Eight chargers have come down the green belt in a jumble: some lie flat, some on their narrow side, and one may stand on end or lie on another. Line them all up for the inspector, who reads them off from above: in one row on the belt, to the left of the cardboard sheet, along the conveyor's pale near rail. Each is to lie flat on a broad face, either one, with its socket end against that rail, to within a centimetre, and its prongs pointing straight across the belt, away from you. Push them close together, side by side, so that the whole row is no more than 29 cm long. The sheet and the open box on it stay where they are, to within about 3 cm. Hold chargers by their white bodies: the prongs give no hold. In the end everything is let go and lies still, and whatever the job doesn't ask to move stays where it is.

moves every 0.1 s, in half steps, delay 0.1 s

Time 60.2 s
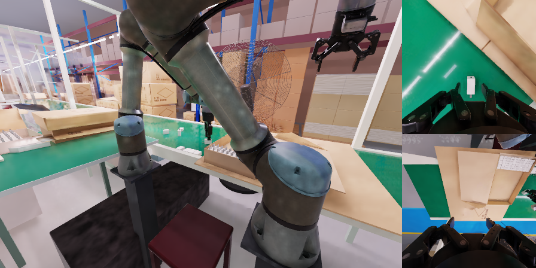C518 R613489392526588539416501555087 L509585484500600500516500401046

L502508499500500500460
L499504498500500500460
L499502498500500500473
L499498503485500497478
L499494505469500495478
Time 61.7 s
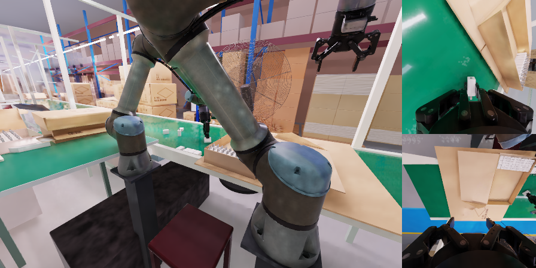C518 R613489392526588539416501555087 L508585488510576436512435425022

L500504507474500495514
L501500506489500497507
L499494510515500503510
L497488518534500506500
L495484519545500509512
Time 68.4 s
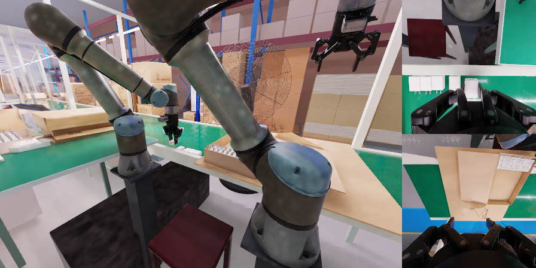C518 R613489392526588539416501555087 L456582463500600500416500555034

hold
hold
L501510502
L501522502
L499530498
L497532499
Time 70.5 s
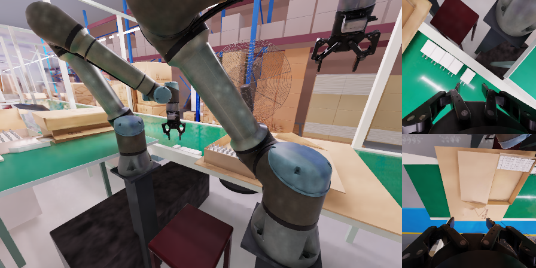C518 R613489392526588539416501555087 L457578466500600500403500475060

L500500500500468500500
hold
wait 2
L501498509500494500500
L502488536500474500500
L505478576500448500500
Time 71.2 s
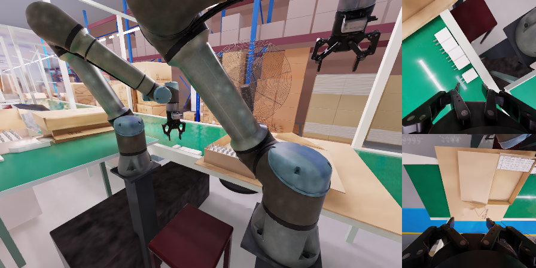C518 R613489392526588539416501555087 L457578468500600500410500457060

L501474616500422500500
L487478652500404500500
L464488679500392500500
L438502697500386500500
L408518698500386500500
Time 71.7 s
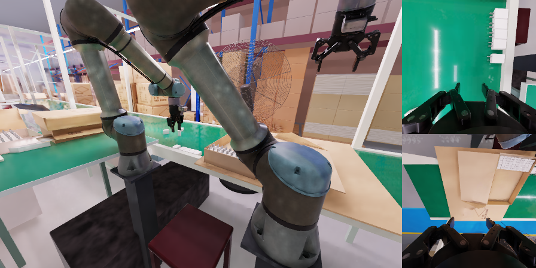C518 R613489392526588539416501555087 L452574503500600500464500407060

L387532683500394500500
L378538656500408500500
L392538617500428500500
L427526573500454500500
L467512531500480500500
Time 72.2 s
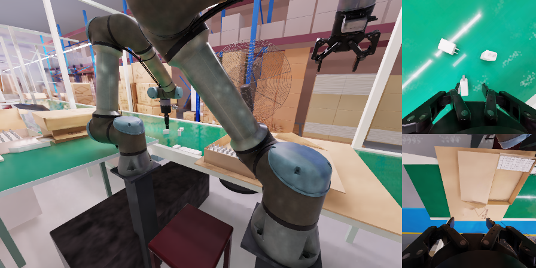C518 R613489392526588539416501555087 L428581536500600500531500405060

L492502507
hold
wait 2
L500508500
L498516501
L497524499500500500486
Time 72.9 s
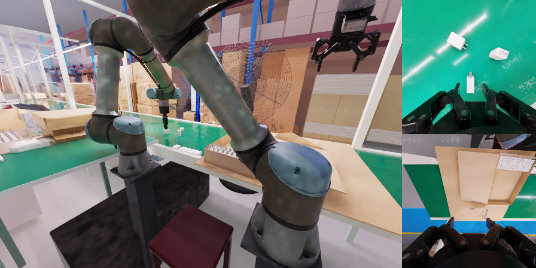C518 R613489392526588539416501555087 L427582537500600500532500405060

L497526499500500500486
L499518498500500500460
L499512498498500501460
L499504498498500501460
L499504498498500501473
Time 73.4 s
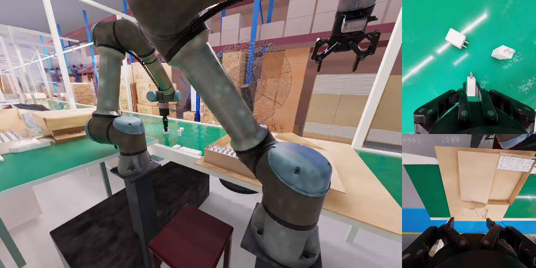C518 R613489392526588539416501555087 L427586537500600500533500405022

L499498503485500495478
L499494505471500489478
L496494509459500485478
L496496509460500487490
L496498509460500487490
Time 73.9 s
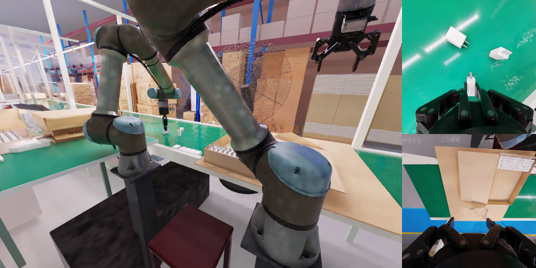C518 R613489392526588539416501555087 L426585538507597479532477408022

L498500508461500486490
L498502508460500484490
L498502508460500487490
L496502509460500487490
L497502511460500487490
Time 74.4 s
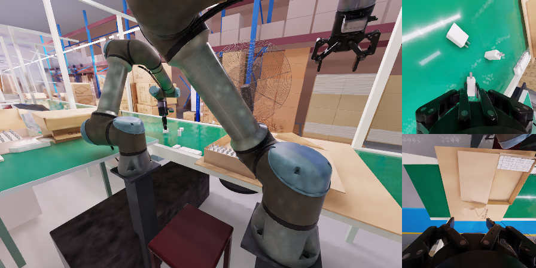C518 R613489392526588539416501555087 L426584540517584449528446420022

L496504509460500484490
L498506508460500487490
L499504505474500492514
L500502504489500497507
L498494508516500504510
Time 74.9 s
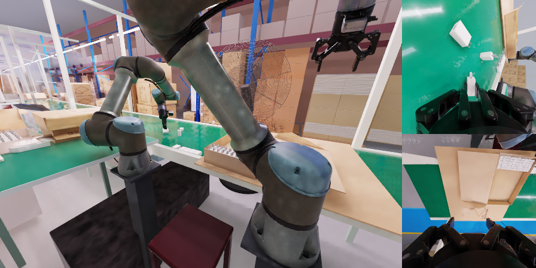C518 R613489392526588539416501555087 L425585542524568431523427436030

L494488517531500509500
L494484517543500514512
L496486516543500514510
L499488505543500514527
L501490497541500515518
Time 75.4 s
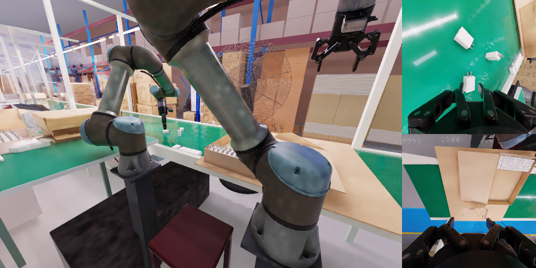C518 R613489392526588539416501555087 L424583546516588455528452417043

L504490491541500515517
L506492490544500516500
L506490490543500514500
L505490488543500514500
L503492494527500510500
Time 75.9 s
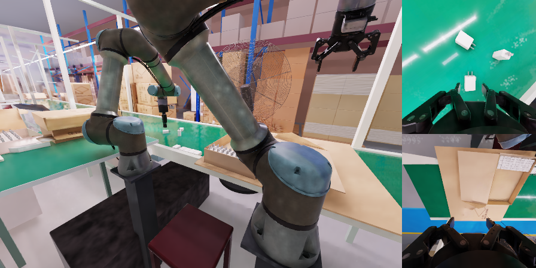C518 R613489392526588539416501555087 L425581544505599487532486406060

L502498496512500505500
hold
hold
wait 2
L499510498
L499520498504500502500
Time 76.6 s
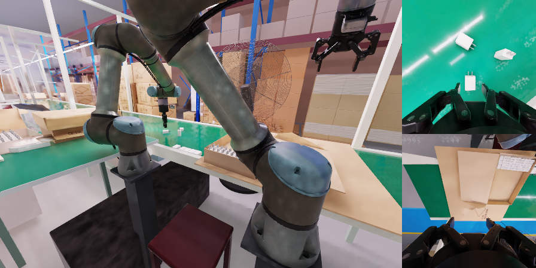C518 R613489392526588539416501555087 L425581543503600492533492406060

L499526498506500503500
L501526497506500503500
L502526499505500501500
L502526499505500501500
L500526500506500503500
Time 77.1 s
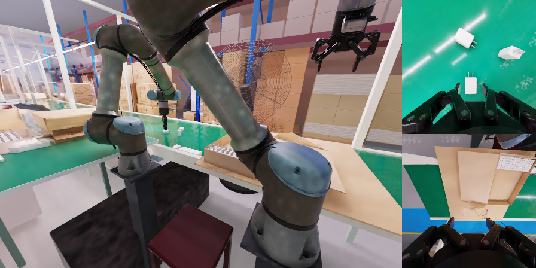C518 R613489392526588539416501555087 L425587543501600497533497406060

L499526498506500503500
L499518498504500502460
L499510498503500501460
L500502500500500500460
L500502500500500500460
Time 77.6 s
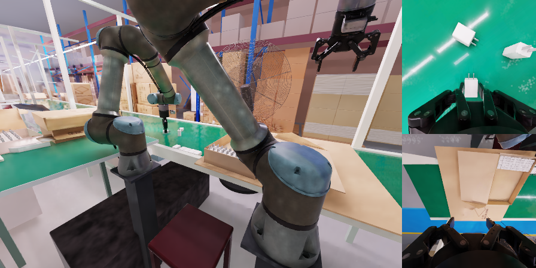C518 R613489392526588539416501555087 L425590543500600500533500405034

L501478502500500500466
L501456502500500500466
L508438482500484500466
L513438460500466500490
L514460464502424499490
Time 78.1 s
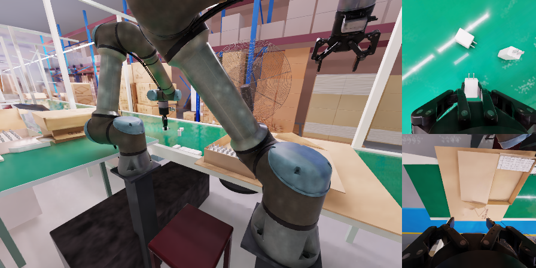C518 R613489392526588539416501555087 L426582539500600500541500409034

L505482485502394499490
L500500500500420500490
L500498500500468500490
hold
hold
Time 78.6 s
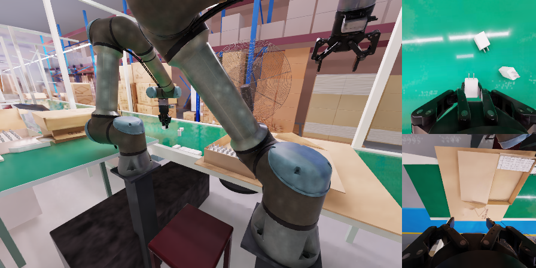C518 R613489392526588539416501555087 L427580537500600500578500437034

hold
L510496489
L537486460
L568478414500496500490
L590472370500494500490
L594476333500492500490
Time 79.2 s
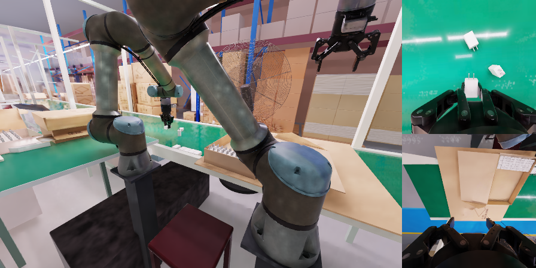C518 R613489392526588539416501555087 L437576524500600500579500439034

L585486313500492500490
L562502306500492500490
L535516312500492500490
L512528331500492500490
L498534362500494500490
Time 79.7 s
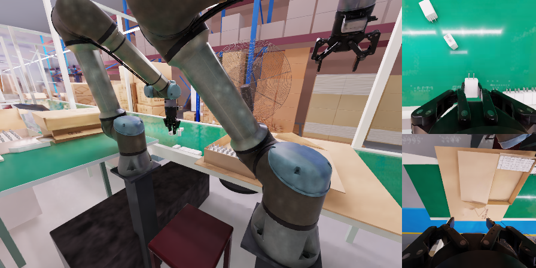C518 R613489392526588539416501555087 L450577481500600500583500444034

L491534398500496500490
L489524439
L494512474
L499504494
hold
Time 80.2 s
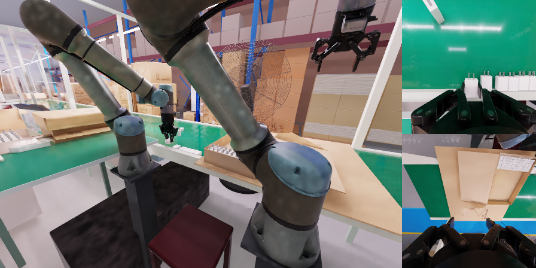C518 R613489392526588539416501555087 L448582468500600500583500445034

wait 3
L500512500
L499522498
L499530498
L499528498
L504528495
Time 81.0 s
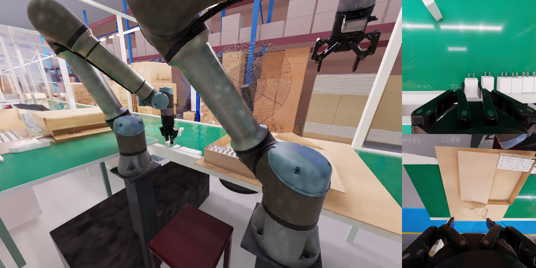C518 R613489392526588539416501555087 L449586468500600501583500445034

L509524492
L516516488
L520508486
L514504489500498500514
L506504494500498500510
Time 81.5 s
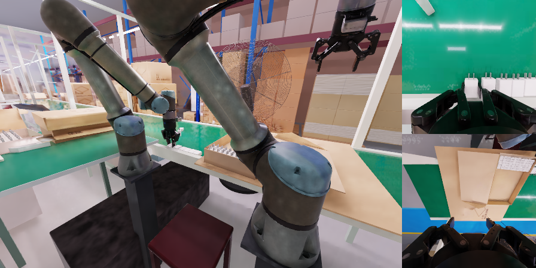C518 R613489392526588539416501555087 L452589465500600500584500445034

L500480500500500500510
L498454501
L506436522500516500515
L509438543500532500516
L508462537500528500515
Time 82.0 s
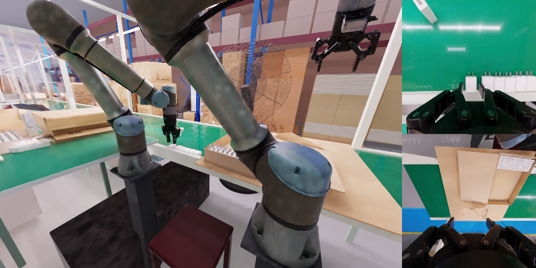C518 R613489392526588539416501555087 L453580469500600500579500438058

L503484517500512500500
hold
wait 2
L501498506499502503500
L504492526500510512500
L509484555498522524500
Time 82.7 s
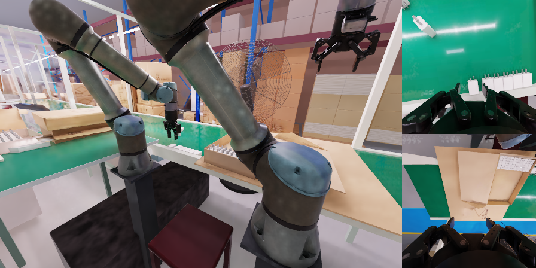C518 R613489392526588539416501555087 L453578472498600500574502433060

L515480584496534537500
L518480605492544546500
L523486621488550551500
L526494631481554555500
L526504635474556555500
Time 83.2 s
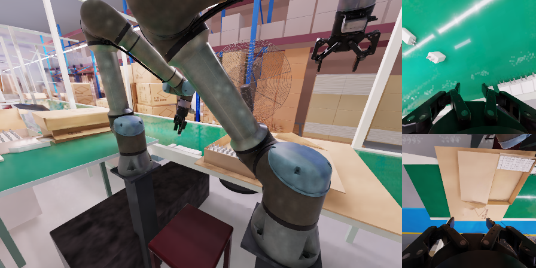C518 R613489392526588539416501555087 L458574496463593500543517411060

L524514632470554552500
L524520623470550548500
L522526603472542542500
L516524581475534533500
L509518550482520520500
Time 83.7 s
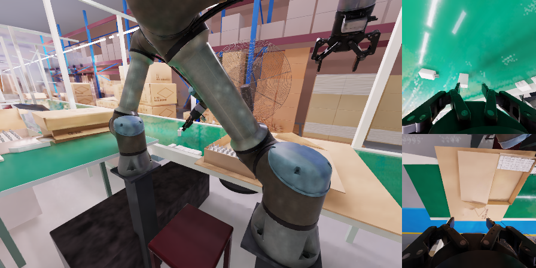C518 R613489392526588539416501555087 L464578523432573501502504400060

L503508521491508508500
L500502504
hold
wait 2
L491508501
L482516501
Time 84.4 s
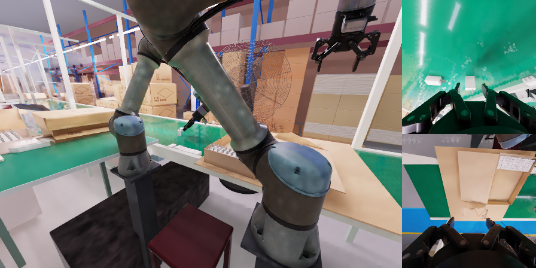C518 R613489392526588539416501555087 L464580525430571501498500400060

L475522501
L477522500
L476522498501498502500
L476524498
L475524501
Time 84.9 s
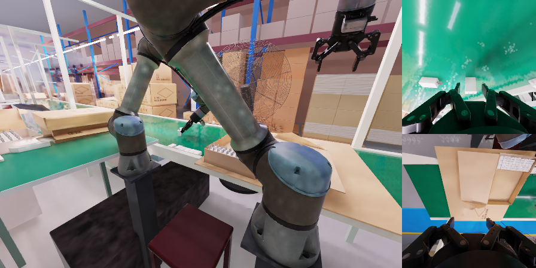C518 R613489392526588539416501555087 L459584525429571500499500400060

L475522501
L484516500500500500460
L492508498500500500460
L499504498500500500460
L499502498500500500460
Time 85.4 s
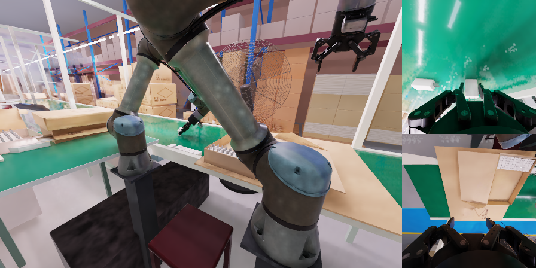C518 R613489392526588539416501555087 L456587526429571501499500400034

L500480500500500500466
L500458500500500500466
L493440481500516500466
L488438460500532500490
L489460465467562503490
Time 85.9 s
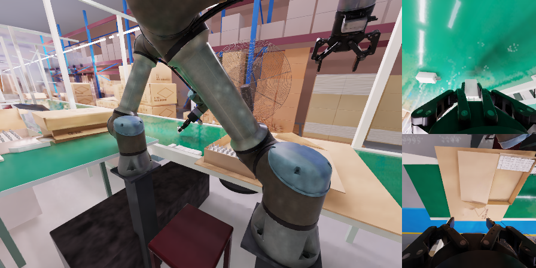C518 R613489392526588539416501555087 L455579522430571507491500400034

L496484486435578508490
L500500500410590513490
L499500498410590513490
L499500498410590513490
L500500500412590512490
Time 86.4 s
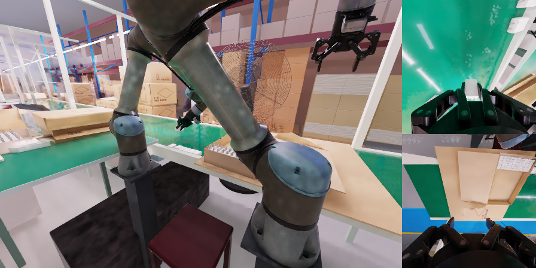C518 R613489392526588539416501555087 L454577521430571510437445446034

L500500500412588512490
L500500500412588512490
L500500500445556509490
L500500500477524504490
hold
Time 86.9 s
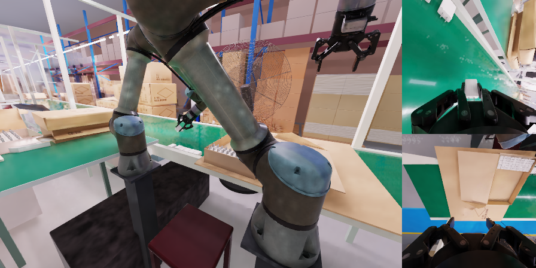C518 R613489392526588539416501555087 L454576521430571510431429517034

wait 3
L495504491495500499490
L481510472482500497490
L464518440465500495490
L453522412448498491490
L448522389435498485490
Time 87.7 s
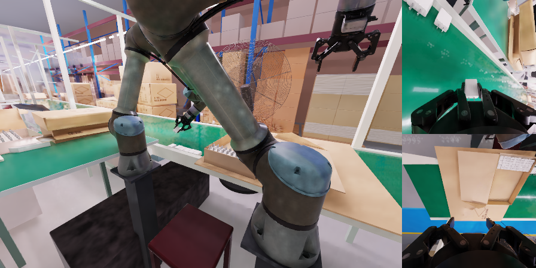C518 R613489392526588539416501555087 L449579511432573496429436530034

L451518373428498477490
L460510366429500470490
L471504368433498465490
L483496380441498463490
L491494398451496464490
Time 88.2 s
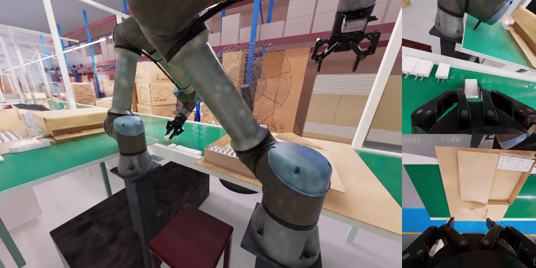C518 R613489392526588539416501555087 L441582482450573454419478554034

L499492424464496470490
L500494453477496481490
L499496479490500492490
L499498494
hold
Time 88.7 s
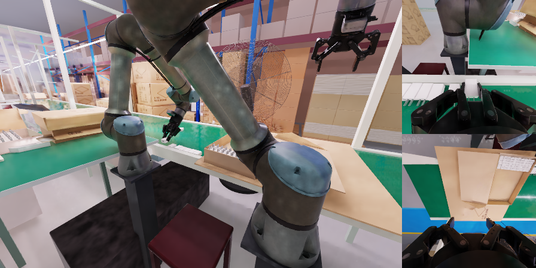C518 R613489392526588539416501555087 L441581472461571441416500555034

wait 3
L500510500
L500522500
L500530500
L499530498
L502526496
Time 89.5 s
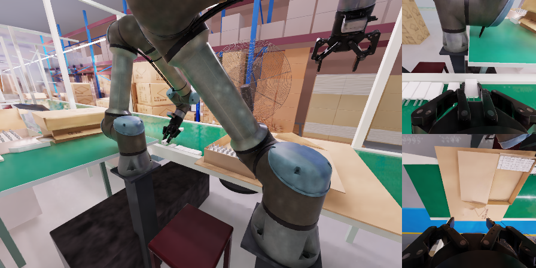C518 R613489392526588539416501555087 L441585472461571441416500555034

L508524493
L516516488
L521510485
L514504489498498501514
L507504496498498501510
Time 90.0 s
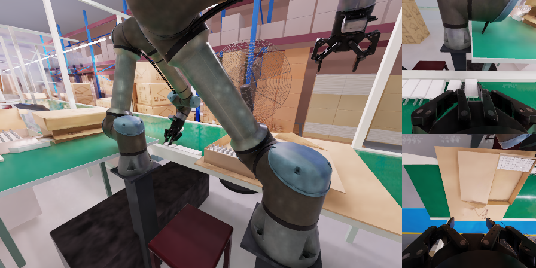C518 R613489392526588539416501555087 L444588469461571441416500555034

L500480500500500500510
L503454501
L503424501500484500516
L503414501500466500516
L503440501500470500515
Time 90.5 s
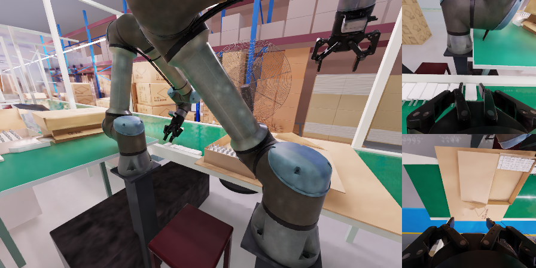C518 R613489392526588539416501555087 L444577469467570437412500547058

L503474501502488499500
hold
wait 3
L504506514502498499500
L517516548510496494500
L531530600524492490500
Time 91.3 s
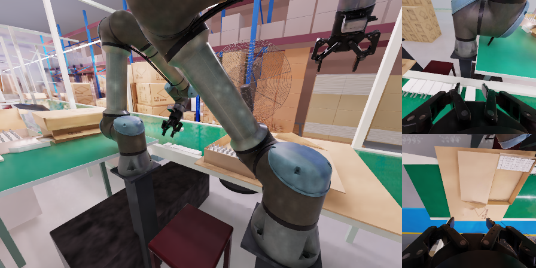C518 R613489392526588539416501555087 L445575472472572437409500541060

L545540650537490485500
L547544693548486483500
L545540722553482480500
L534532738556478481500
L520522739555478484500
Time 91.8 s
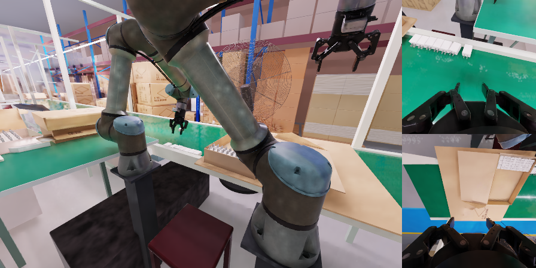C518 R613489392526588539416501555087 L456584516489594466405500530060

L506510726553478487500
L496500698545480490500
L488496653536484490500
L490496597522490494500
L495498542511496498500
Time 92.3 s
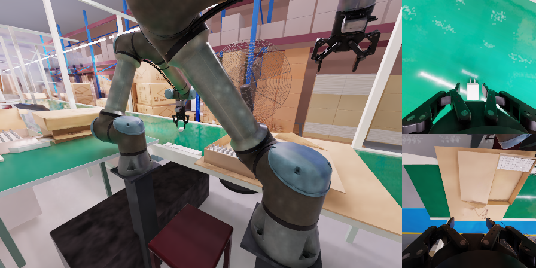C518 R613489392526588539416501555087 L455584557500600499401500516060

L500500512
hold
hold
hold
L499512498
L499524498
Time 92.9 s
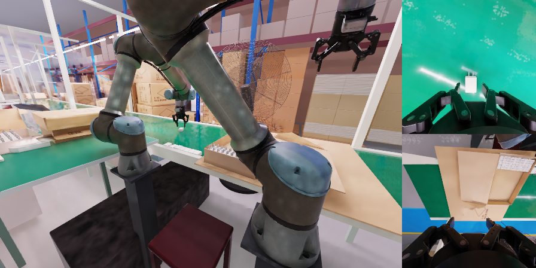C518 R613489392526588539416501555087 L455585558500600500401500516060

L498532501
L498532501
L498522501500498500460
L499512498500498500460
L500504500500498500460
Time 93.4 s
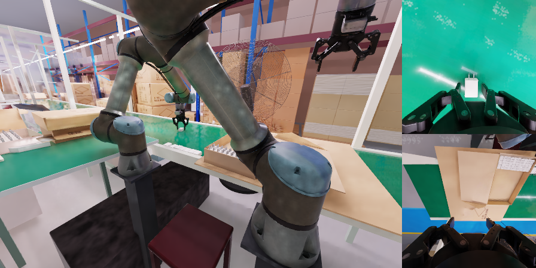C518 R613489392526588539416501555087 L455590559500600500401500515041

L500502500500500500460
L500480500500500500466
L500458500500500500466
L495438480500484500466
L490436459500468500490
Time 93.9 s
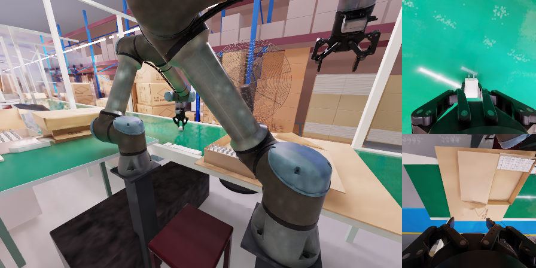C518 R613489392526588539416501555087 L455585558500600500401500513034

L490458464500428500490
L496482486500398500490
L501498502500378500490
L500500500500378500490
L500500500500380500490
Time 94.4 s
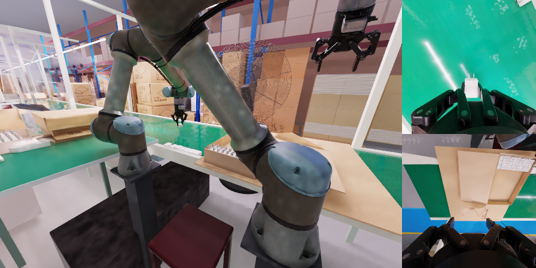C518 R613489392526588539416501555087 L453580553500600500420500440034

L500500500500378500490
L501498502500380500490
L501498502500378500490
L500498500500380500490
L501500502501378502490
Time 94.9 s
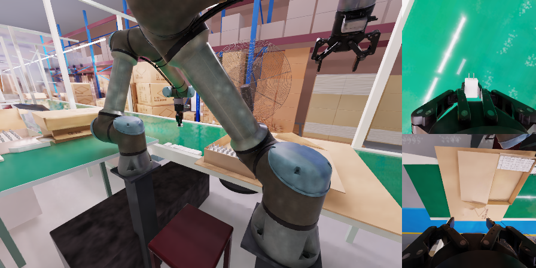C518 R613489392526588539416501555087 L453580553500600500506500400034

L501500502501424502490
L500500500500468500490
L500498500
hold
hold
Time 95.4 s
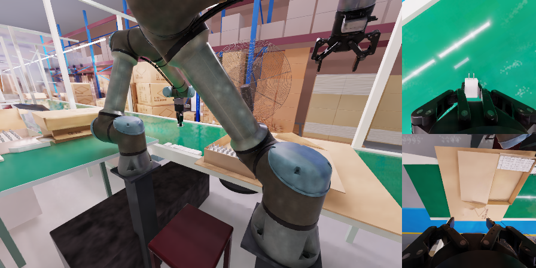C518 R613489392526588539416501555087 L454580553500600500538500408034

hold
L499494491
L498486462500492500490
L496476419500482500490
L492468377500472500490
L485468344500466500490
